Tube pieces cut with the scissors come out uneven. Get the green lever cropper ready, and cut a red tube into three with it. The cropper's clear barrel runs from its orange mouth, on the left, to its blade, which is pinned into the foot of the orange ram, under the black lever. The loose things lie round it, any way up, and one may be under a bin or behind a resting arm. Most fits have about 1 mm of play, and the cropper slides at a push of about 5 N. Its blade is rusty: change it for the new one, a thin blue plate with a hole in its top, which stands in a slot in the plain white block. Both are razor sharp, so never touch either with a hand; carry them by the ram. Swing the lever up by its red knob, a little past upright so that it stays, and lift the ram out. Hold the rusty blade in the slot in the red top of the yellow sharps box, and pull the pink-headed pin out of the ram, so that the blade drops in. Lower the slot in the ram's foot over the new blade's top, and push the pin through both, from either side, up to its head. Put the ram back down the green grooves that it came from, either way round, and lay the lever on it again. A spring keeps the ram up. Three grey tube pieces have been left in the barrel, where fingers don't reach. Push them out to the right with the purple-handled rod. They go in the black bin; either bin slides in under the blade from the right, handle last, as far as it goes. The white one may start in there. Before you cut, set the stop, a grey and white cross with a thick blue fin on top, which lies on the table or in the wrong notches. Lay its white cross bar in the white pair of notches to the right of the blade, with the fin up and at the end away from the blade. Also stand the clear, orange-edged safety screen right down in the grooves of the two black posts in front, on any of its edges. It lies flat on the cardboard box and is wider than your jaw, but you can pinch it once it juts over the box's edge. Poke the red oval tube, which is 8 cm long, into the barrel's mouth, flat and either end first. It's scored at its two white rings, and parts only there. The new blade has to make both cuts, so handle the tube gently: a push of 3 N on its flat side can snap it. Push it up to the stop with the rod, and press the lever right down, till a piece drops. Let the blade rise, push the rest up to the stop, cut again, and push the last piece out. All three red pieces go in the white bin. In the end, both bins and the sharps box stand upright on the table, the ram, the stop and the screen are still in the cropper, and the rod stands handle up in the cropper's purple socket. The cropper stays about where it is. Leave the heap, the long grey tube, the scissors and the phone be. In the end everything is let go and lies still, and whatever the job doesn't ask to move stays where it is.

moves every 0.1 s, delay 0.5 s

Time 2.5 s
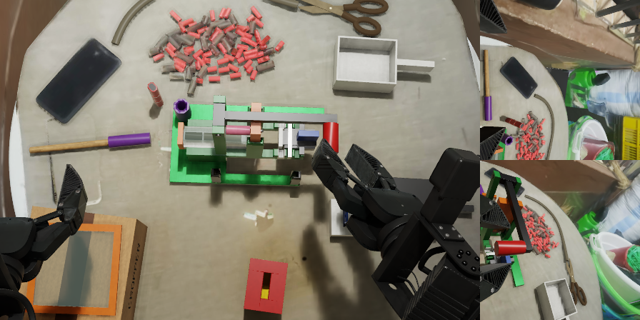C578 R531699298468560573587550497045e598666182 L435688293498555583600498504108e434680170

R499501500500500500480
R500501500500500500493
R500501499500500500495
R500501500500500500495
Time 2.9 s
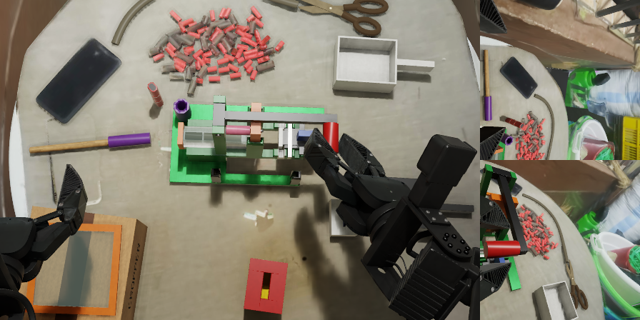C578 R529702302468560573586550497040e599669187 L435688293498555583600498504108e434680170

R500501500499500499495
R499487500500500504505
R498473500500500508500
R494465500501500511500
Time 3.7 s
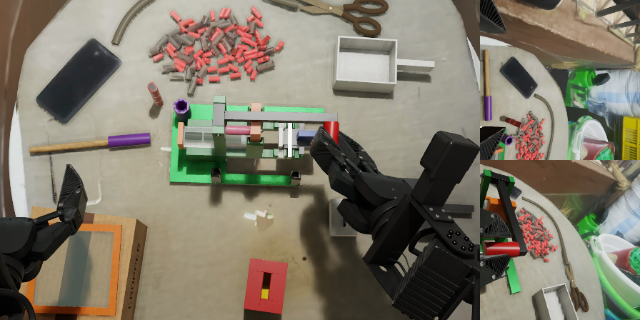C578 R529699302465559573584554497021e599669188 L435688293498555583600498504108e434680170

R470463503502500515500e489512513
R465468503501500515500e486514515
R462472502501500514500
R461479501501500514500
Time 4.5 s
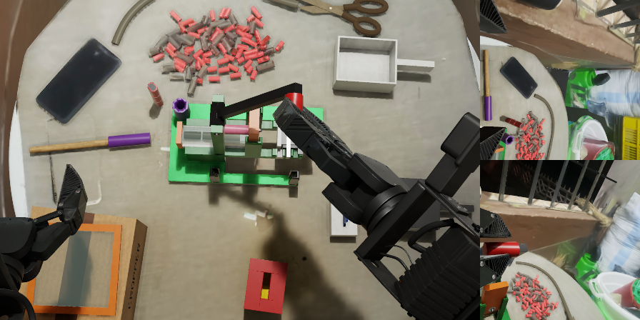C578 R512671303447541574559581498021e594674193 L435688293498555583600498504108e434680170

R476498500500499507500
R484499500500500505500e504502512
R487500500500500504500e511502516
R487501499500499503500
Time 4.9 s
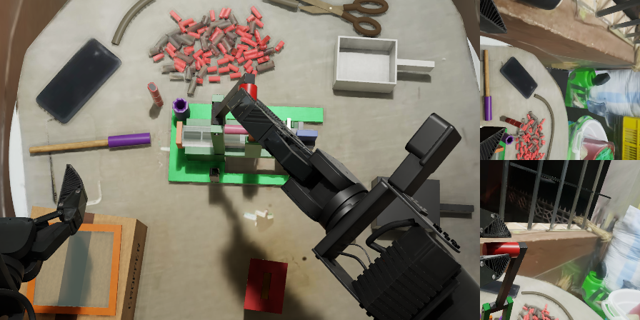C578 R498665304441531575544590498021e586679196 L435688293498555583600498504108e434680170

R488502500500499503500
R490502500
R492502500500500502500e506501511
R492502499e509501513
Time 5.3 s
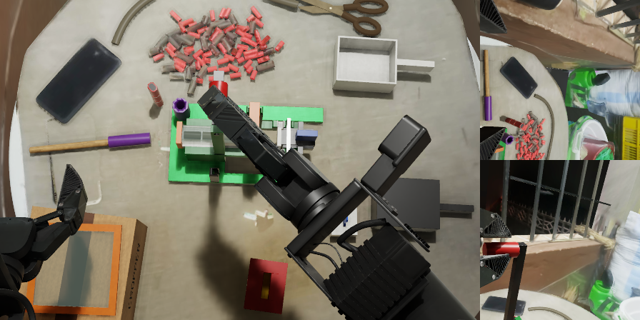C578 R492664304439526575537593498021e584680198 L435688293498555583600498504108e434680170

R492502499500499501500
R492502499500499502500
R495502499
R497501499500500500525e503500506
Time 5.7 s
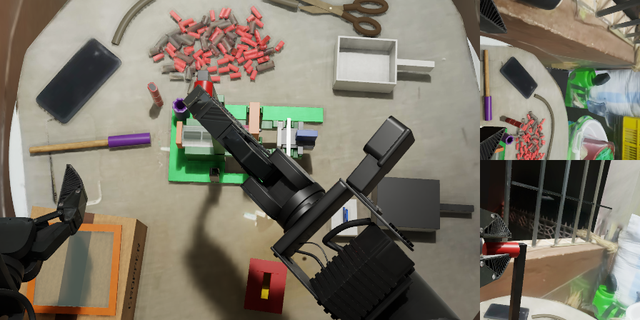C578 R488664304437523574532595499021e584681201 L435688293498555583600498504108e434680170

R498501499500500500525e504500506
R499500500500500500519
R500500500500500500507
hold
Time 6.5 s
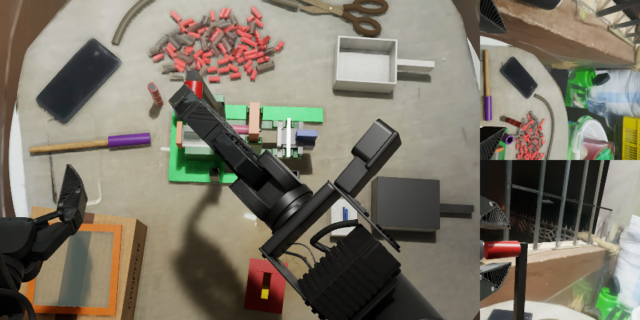C578 R485664304437521574531595499044e586681204 L435688293498555583600498504108e434680170

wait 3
R509498488498499498500
R518495477497497496500
R520494474497497495500
R515499479495495491479
R508502483492492487479
R506498491492491486484
R504495495493491487494
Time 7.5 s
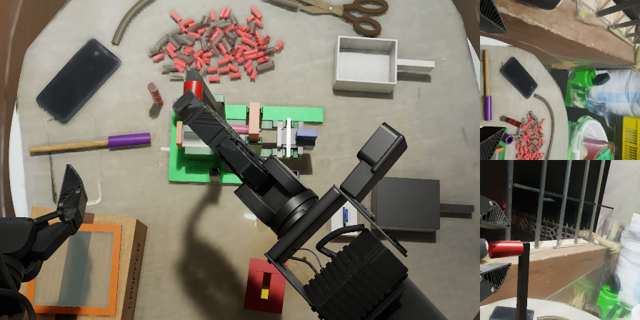C578 R487664301436524573532595498045e589680204 L435688293498555583600498504108e434680170

R504496498494492486500
R503497499494492486500
R503499502494492487500
R503502504494492486500
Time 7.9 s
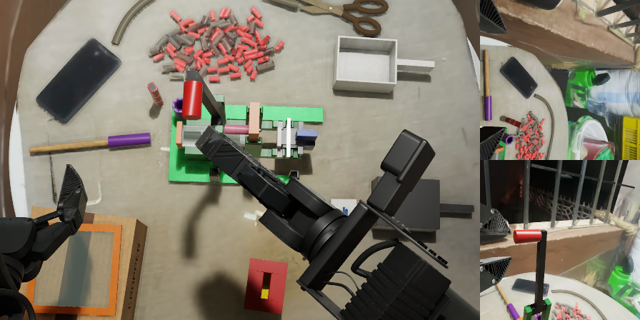C578 R493666291434545561549586489025e596678211 L435688293498555583600498504108e434680170

R505506508494493485500e538442592
R510512511495493483500
R511514514495494483500
R511515515494494483500e507447548
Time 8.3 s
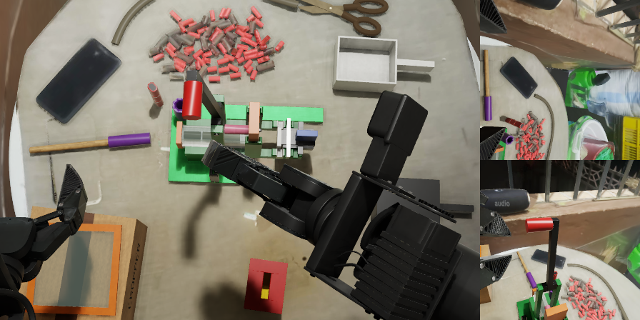C578 R494667288438563547566574487024e594677231 L435688293498555583600498504108e434680170

R512518520494495482500e501451540
R513520523495495482500
R513522524495495483500
R512523524494496483500
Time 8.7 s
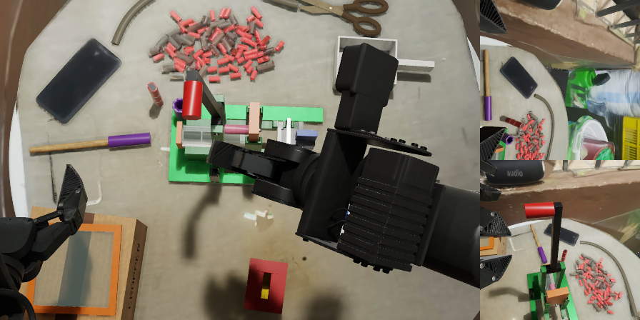C578 R496672289449580532581557487024e602661260 L435688293498555583600498504108e434680170

R512523524494496483500e483464527
R511521522495495484500
R507513516497497489500
R500513510498498494500
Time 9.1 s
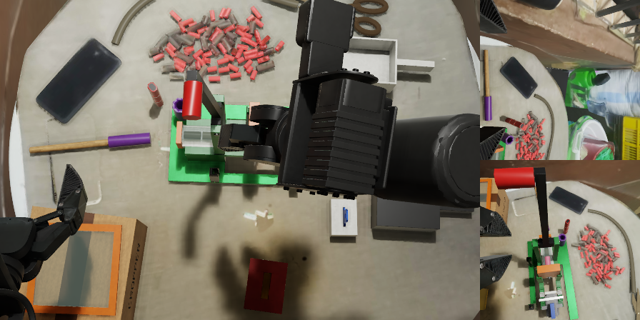C578 R502682297472594517595530490024e601642276 L435688293498555583600498504108e434680170

R497514508499498496500e489487509
R497514506499499496500e489485509
R499509506500499496500
R498508504
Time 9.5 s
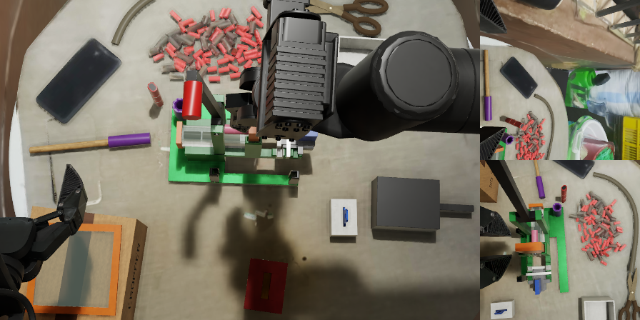C578 R507691304491599508599509493024e595632284 L435688293498555583600498504108e434680170

R497507502499499499500
R498507502e493486506
R497507502499499498500e492483507
R500504505500499497500
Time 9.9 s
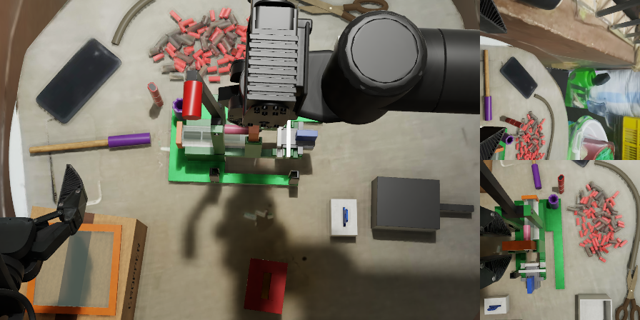C578 R506696307497600507600504494024e591628287 L435688293498555583600498504108e434680170

R498505503
R499504501
R499502500e496495502
R498501499e497495502
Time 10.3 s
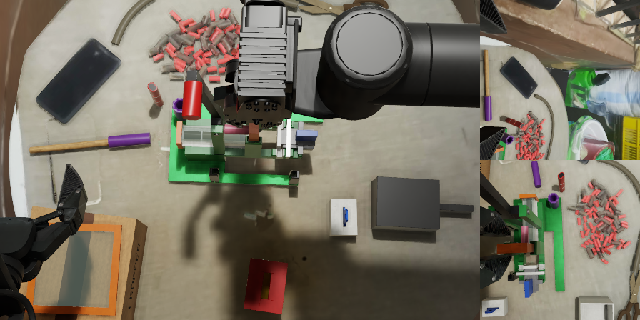C578 R505699308497600505600503495024e589626288 L435688293498555583600498504108e434680170

hold
hold
hold
hold
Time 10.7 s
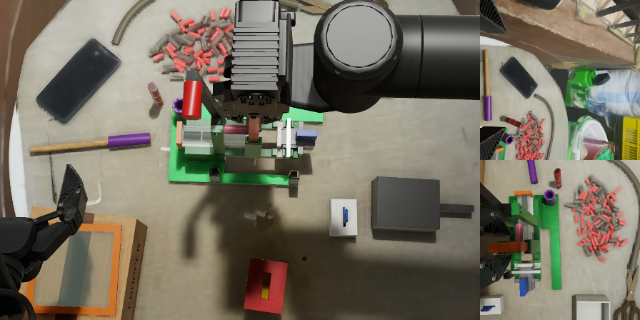C578 R505700309499600505600501495024e588624289 L435688293498555583600498504108e434680170

hold
hold
hold
R500506500 L506513506499506501460
R501513500 L513525511499512501460
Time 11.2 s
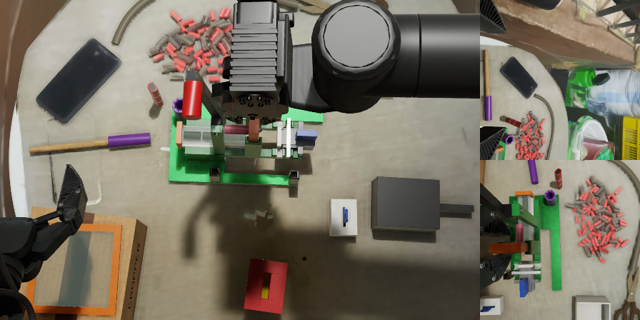C578 R505700309499600505600501496024e587623290 L435688293498555583600498504108e434680170

R501516499500500499500 L515531510497513501460
R501518498 L517532507497514501460
R500520498e495501502 L519530508498516502463e461481505
R501515498e496498502 L514524503497511502473e472486506
R502508500 L516521499498512501485
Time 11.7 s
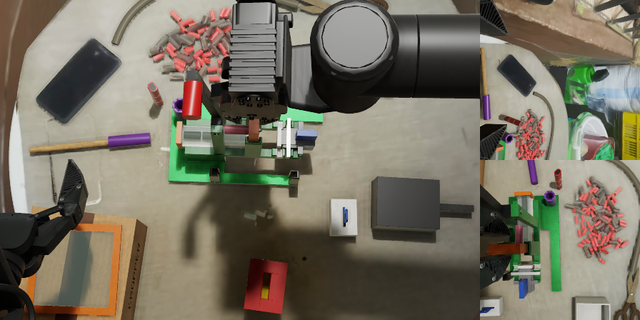C578 R505701309499600505600501496024e587623290 L437690296502555584600499498096e429678170

R500505501 L523519497499517501495
R500504500500500499476 L524520489497519501500
R500502499500500499476 L525515485497519501500
R500494500500500500485 L524508480498518501500
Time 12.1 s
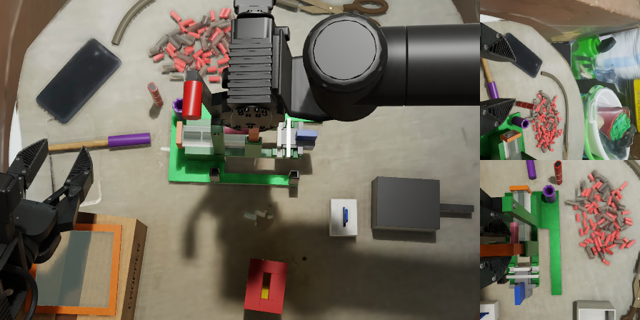C578 R505709309500600505600501496024e586625290 L443702299518558580598500478044e415671170

R500487500500500500487 L525503475499518501500
R500488500500500500487 L517502481499512500500
R500483500500500500487e502487501 L517501479499511500500
R501475500e503484501 L521498474499514500500
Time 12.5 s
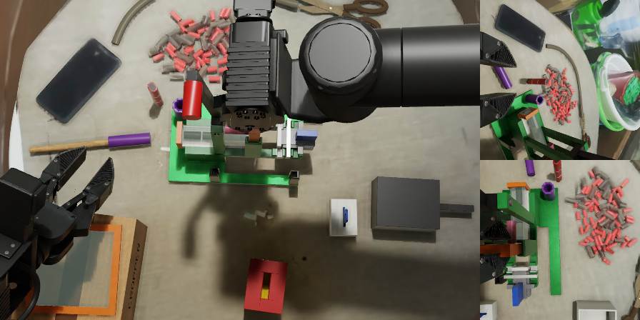C578 R505710309500600505600500496015e585624290 L453709296536560572589500455035e405665172

R500476501 L519498476498512500500
R503477501 L518498476499512500500
R506474501 L522498472499516500500
R504479502 L516500478499512501500
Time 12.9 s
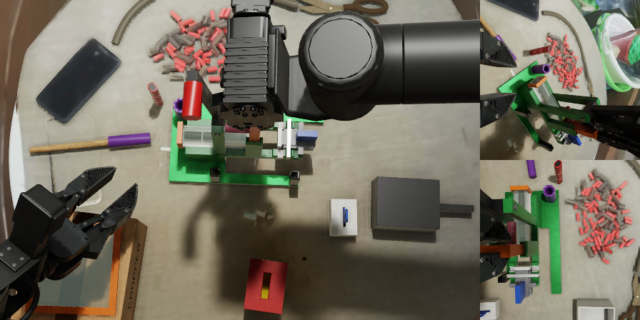C578 R505706309501600505600499495014e585622290 L462710287551561561576500435035e397657173

R508481492504500502490 L515500481499512501500
R513479480507499503490 L520500477499517501500
R509485486505499502490 L512500486500511501500
R507498482504500502490 L508501491500508501500
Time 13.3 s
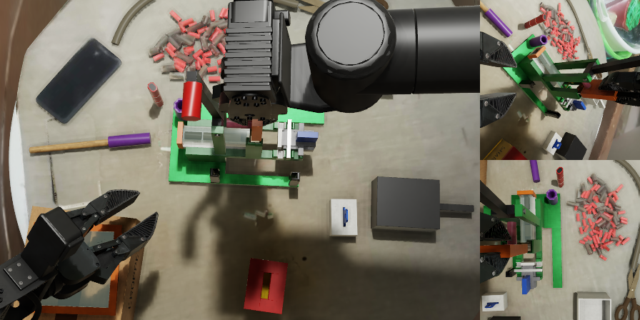C578 R506697308501600504600499495014e587618290 L470709278561562550564499423035e393652173

R509506474505501502490e513497494 L510502489500511501500
R512510463505500501490e512498494 L512502488500513501500
R508505478503500500490 L506501493500507501500
R503508476 L505502495500507501500
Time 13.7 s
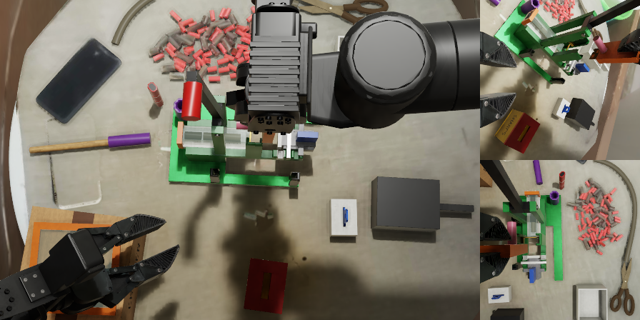C578 R509690304499599510600502496014e593615288 L477709270569563536548498412035e390648176

R501511472499502500490 L508504493500511501500
R500515462e488501506 L509505493500512502500
R499510475e489493506 L506502497501507501500
R499509478498500499490 L506503498501507501500
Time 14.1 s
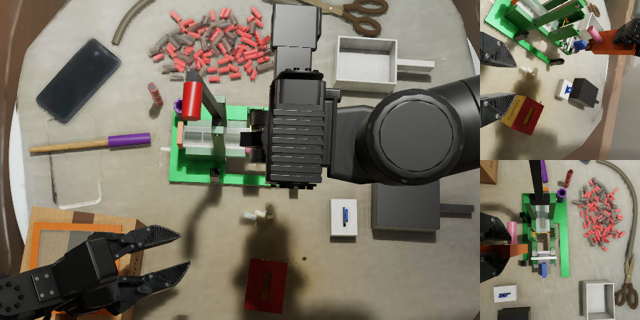C578 R513691293497599517600504495014e597615287 L481710265572564525534499406035e389648181

R497512473497502499490 L507506495500511501500
R495516464496501499490 L509505495500512501500
R497511474497501500490e480498508 L505503498500507501500
R497511475497501499490e477496508 L506504498501507501500
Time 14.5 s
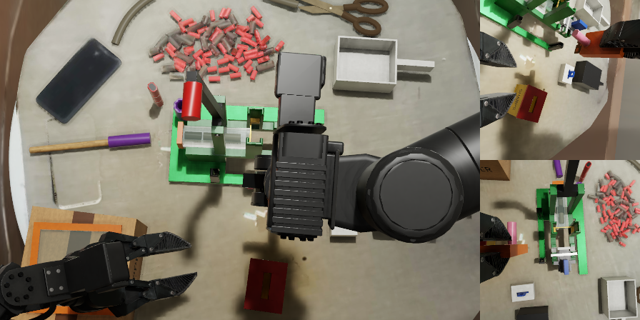C578 R513695284497599516600504492014e594616288 L483711262574566515521499402035e389650184

R496511474498501499490 L508507496501511502500
R495514467496500499490 L509507495500511502500
R497511475496500499490 L507504498500507501500
R498511482e482503503 L509507498500505500500
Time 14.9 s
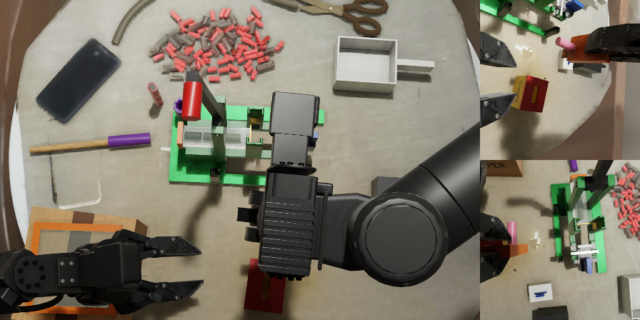C578 R511700273498599512599503489014e587618290 L486713260574567505507499400035e390654188

R499513485499501500490e483502503 L512510498500504500500
R500512487 L512510497500503500500
R499510489498500500490 L510508498500503500500
R499508491 L507507498
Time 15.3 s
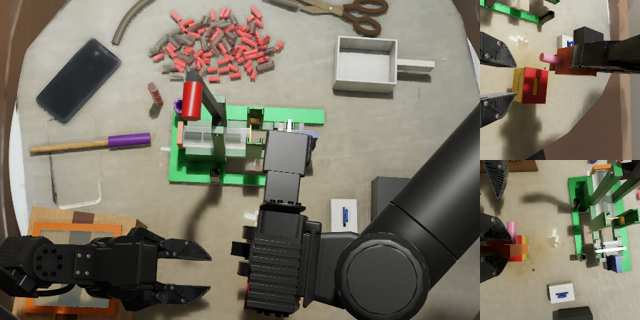C578 R510705262500600508599501487014e577620293 L489716258572569495493500400035e393658193

R500507493 L506505499
R499506494 L505505499500501500500
R499505494e492501501 L505505499501502500500
R499505494e492501501 L505504499
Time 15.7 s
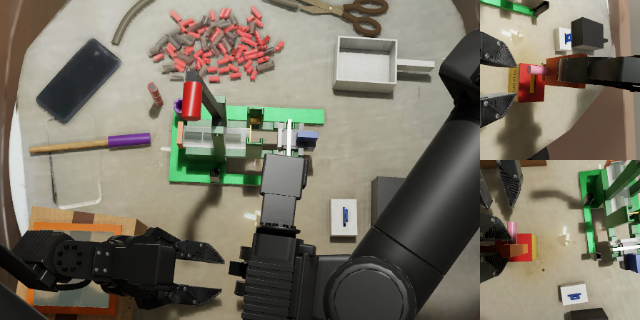C578 R509710258500600506599500486014e571623293 L493720257572569491488500401035e395661195

R500504495 L505504499500501501500
R500503496 L504503499
R499501497 L502501499
R499500498
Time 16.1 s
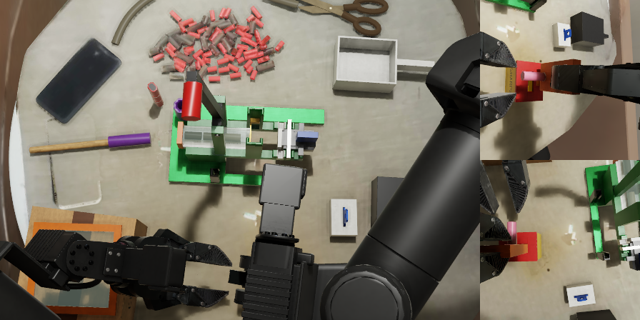C578 R509712256501600506599500485014e570625293 L495722256572569490487500401035e397663196

hold
hold
hold
hold
